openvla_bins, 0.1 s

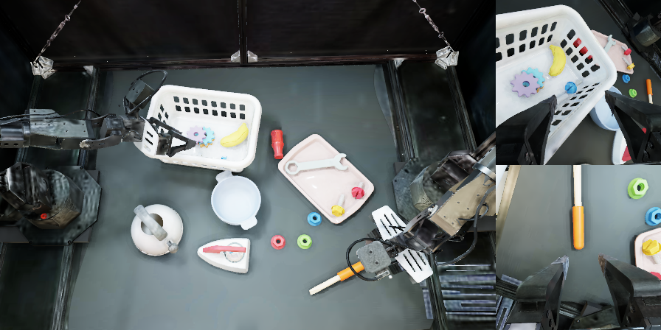R 274 195 831, -26 48 84, -45 -83 33, 37. L -144 -61 883, 80 -4 61, 57 38 -73, 61. Camera 942, -1 -39 -92

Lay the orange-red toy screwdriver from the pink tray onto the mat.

done
